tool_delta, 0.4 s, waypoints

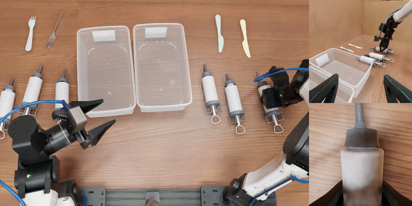R 446 866 312, -5 98 20, 98 1 20, 43. L -98 633 186, 84 9 53, 54 -1 -84, 60. Camera 892, 4 95 32, 100 -4 0

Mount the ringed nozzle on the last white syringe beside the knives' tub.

R500497504501499500493 L500500500500500500501
